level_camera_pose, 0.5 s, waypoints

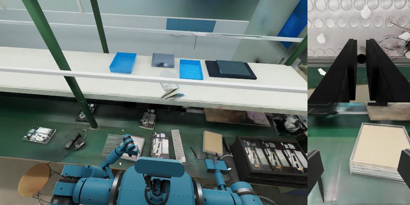R 486 1112 458, 10 34 94, 99 -2 -10, 72. L -172 1187 482, -1 100 0, 97 1 -22, 8. Camera 1252, 2 74 67, 100 -2 0
R621778365510534594599498490072 L457797370499600500597501478008

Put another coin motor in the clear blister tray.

L446792384500600500599500483001
